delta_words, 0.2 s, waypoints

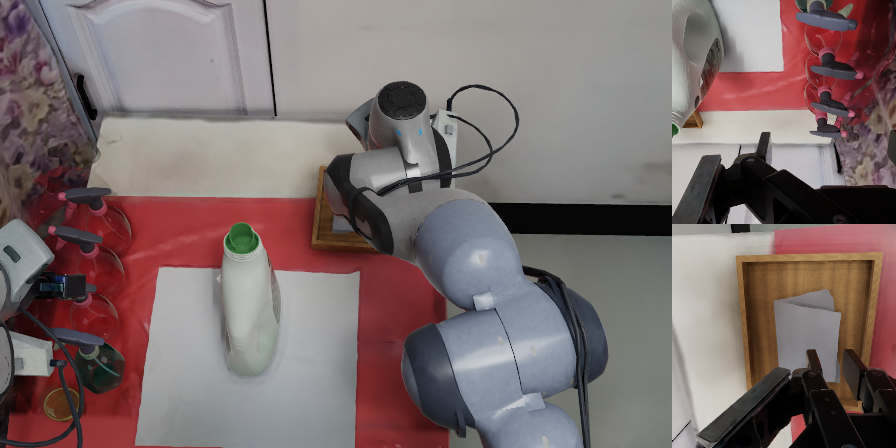R 96 1261 820, 1 98 21, -7 21 -98, 25. L -399 1025 512, 4 88 48, -100 3 3, 87. Camera 1420, 0 86 51, 100 0 0

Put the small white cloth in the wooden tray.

done
